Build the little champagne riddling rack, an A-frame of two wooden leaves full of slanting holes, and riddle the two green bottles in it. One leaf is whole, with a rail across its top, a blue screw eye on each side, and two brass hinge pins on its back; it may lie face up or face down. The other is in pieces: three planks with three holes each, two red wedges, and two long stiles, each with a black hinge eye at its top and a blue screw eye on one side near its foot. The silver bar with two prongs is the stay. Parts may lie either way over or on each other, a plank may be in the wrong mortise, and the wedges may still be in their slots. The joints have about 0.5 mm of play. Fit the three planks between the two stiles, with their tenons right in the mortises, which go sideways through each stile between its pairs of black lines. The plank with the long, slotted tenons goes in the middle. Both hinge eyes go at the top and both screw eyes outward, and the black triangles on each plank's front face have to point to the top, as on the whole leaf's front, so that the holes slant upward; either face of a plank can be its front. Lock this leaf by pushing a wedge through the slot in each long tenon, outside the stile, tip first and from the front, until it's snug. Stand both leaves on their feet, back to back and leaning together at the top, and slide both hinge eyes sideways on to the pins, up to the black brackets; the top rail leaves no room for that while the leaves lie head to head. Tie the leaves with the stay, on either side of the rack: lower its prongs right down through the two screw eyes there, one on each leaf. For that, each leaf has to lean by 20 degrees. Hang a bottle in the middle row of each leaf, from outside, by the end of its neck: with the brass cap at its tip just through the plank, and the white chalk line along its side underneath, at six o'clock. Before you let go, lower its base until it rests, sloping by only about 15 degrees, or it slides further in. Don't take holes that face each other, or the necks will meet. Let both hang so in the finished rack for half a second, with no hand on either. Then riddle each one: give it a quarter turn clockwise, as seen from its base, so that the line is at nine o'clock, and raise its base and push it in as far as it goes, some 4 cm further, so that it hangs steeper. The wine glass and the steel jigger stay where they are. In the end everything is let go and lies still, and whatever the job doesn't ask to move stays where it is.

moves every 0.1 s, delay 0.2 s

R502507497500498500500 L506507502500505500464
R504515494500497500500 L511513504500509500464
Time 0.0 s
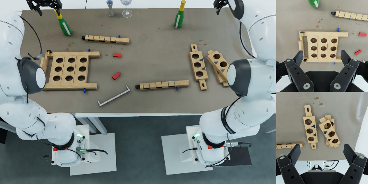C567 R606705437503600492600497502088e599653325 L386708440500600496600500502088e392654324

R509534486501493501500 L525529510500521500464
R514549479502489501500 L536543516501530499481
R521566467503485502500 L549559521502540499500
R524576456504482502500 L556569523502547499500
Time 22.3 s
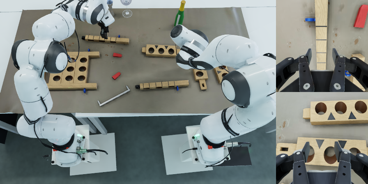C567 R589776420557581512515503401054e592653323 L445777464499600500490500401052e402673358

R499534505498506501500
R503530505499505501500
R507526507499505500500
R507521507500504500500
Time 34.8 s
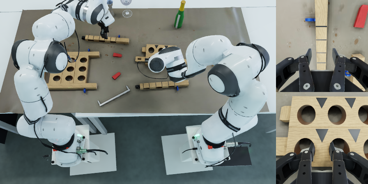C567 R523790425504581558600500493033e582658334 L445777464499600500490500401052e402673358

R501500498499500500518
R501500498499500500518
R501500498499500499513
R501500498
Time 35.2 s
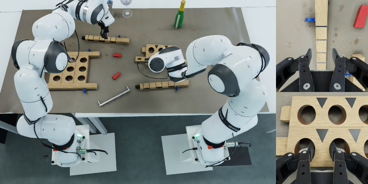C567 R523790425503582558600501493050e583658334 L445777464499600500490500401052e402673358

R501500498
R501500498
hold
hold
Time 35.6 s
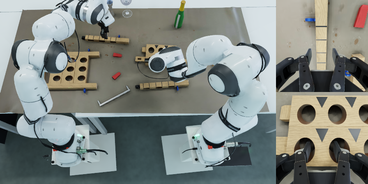C567 R523790424503582558600501493051e583658334 L445777464499600500490500401052e402673358

hold
hold
hold
hold
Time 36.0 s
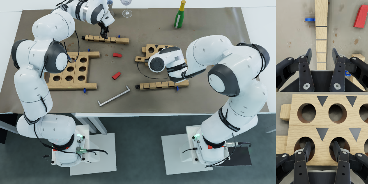C567 R523790424504582557600500493051e583658334 L445777464499600500490500401052e402673358

R500497499
R500495498
R500490494
R500485491
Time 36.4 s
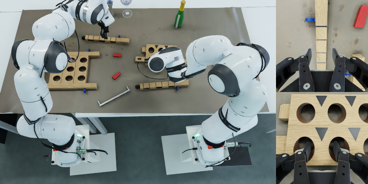C567 R523790424504582557600500493051e583657334 L445777464499600500490500401052e402673358

R503473486
R505464482501501501500
R516452481498504503500
R526444480496506504500
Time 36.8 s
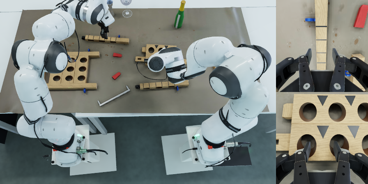C567 R523786421504583555600500492051e584655328 L445777464499600500490500401052e402673358

R546445482491511507500
R562450483488516509500
R580465484483522511500
R587478483479525513500
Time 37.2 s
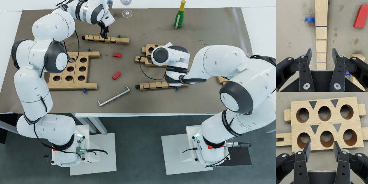C567 R533772417506589545598504481051e591652313 L445777464499600500490500401052e402673358

R588489483476528514500
R587495484475530513500
R586497486477531514500
R585497489478531516500
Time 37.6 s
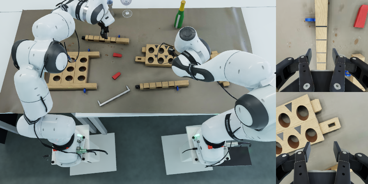C567 R562767411503598519587506451051e600651302 L445777464499600500490500401052e402673358

R588495493482532519500
R591494495485532522500
R592494496486532524500
R593495496487533526500
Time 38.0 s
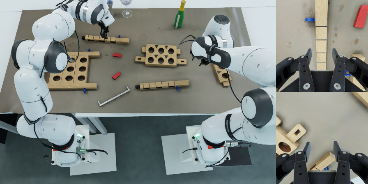C567 R588768406486599497565507424051e606651301 L445777464499600500490500401052e402673358

R591504498486531524500
R589515501484528521500
R578529504484522516500
R569539507485518511500
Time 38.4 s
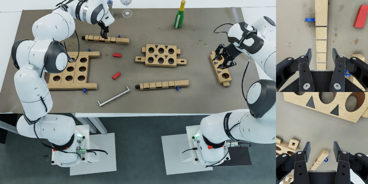C567 R613765401454589494534512407051e609652306 L445777464499600500490500401052e402673358

R552542508487511505500
R539540507489507502500
R527528506492503499500
R520516504494502498500
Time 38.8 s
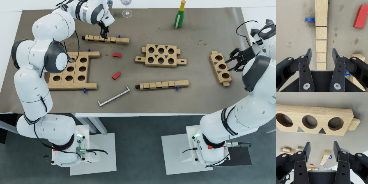C567 R627775401442581494519505402051e610653322 L445777464499600500490500401052e402673358

R516506503496501497500
R515501502498501498500
R514500502498502498500
R514501501498502498500
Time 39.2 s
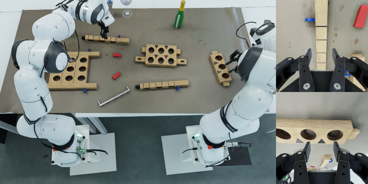C567 R629778402442581491518502402051e609655330 L445777464499600500490500401052e402673358

R512502500498501498500
R509504500497501498500
R505504499497500498500
R503504499
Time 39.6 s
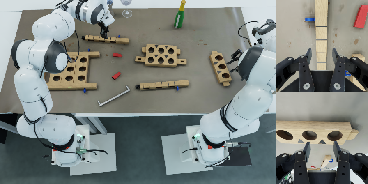C567 R632778403442581492517502401051e609655331 L445777464499600500490500401052e402673358

R501502499
hold
hold
R499498499
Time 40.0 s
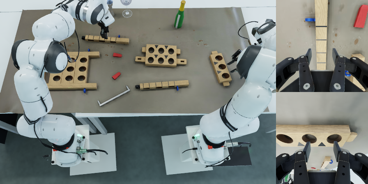C567 R633779403443582491517500401051e609656333 L445777464499600500490500401052e402673358

R499499499
R499499498
R499499498
R499499499
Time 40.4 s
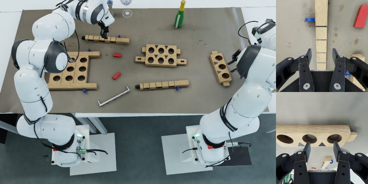C567 R633779403443582490517500401051e609656333 L445777464499600500490500401052e402673358

R499499499
R499498499
hold
R499498500
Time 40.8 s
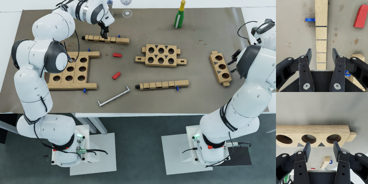C567 R633779402444582489517499402051e609656333 L445777464499600500490500401052e402673358

R499498500
R499498500
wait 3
R497503499
R496506498
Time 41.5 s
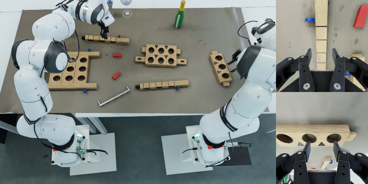C567 R633778403444582490517500402051e609656332 L445777464499600500490500401052e402673358

R493510498
R490514498
R488519499
R487523500
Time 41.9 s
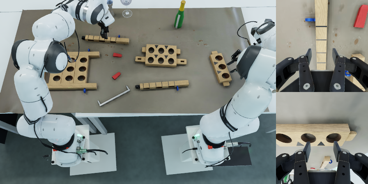C567 R631779402443582489518499402051e609656332 L445777464499600500490500401052e402673358

R486524501
R487524502
R488522504503502501500
R490520506503503502500
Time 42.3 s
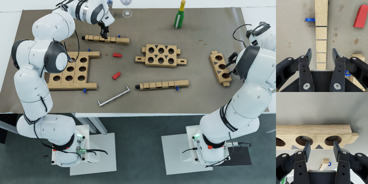C567 R627784400445582487519498402051e608656333 L445777464499600500490500401052e402673358

R492517507503503502500
R495516507503502502500
R497514507503502501500
R498513508503501501500
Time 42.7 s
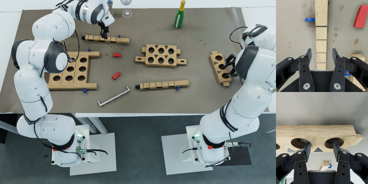C567 R625786399444582487519498402051e608656333 L445777464499600500490500401052e402673358

R499512508503501501500
R499512508503501501500
R499512507503502501500
R499512507503502502500
R500510506
